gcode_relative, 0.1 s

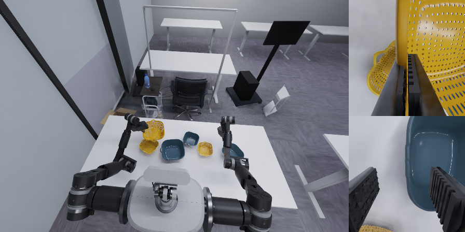R 621 -470 126, -13 -33 -94, -80 -52 29, 44. L 604 297 206, 23 -22 -95, 14 -96 26, 2. Camera -118 -30 1270, 66 5 -75, 9 -100 2

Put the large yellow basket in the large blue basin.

T1 G91 G1 X0.0 Y0.0 Z0.0 A0.0 B0.0 C0.0 S43.2
T2 G91 G1 X-9.5 Y-27.3 Z-2.0 A-0.8 B0.9 C0.3 S0.0
